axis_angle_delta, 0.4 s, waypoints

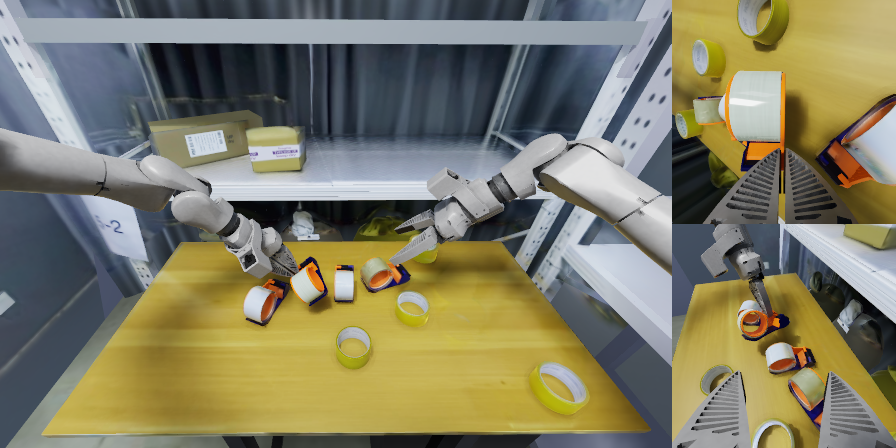R 569 -122 221, 19 67 -72, 96 -26 1, 109. L 588 147 106, 28 -46 -84, -27 80 -53, 4. Base. Camera 51 29 648, 82 0 -58, 1 -100 0

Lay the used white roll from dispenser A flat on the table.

right gripper: 10.8
left position: 0.1 0.4 2.1; rotation: -0.75 -0.39 -0.53 15.6; gripper: 0.0
base: 0.0 0.0 0.0
